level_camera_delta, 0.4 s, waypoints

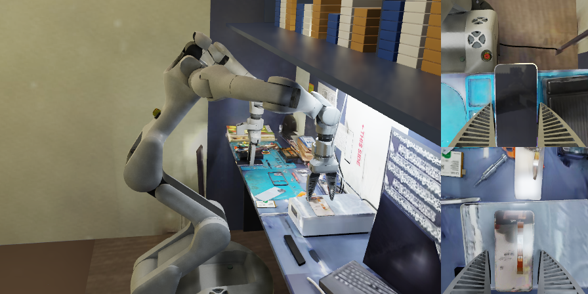R 387 743 1467, 1 100 0, 99 -1 10, 80. L 161 846 2102, -8 100 -1, -8 1 100, 71. Base. Camera 867, 0 34 94, 100 0 0

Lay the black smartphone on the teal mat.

R500500500500500500501 L500500501501500500481 B500500500
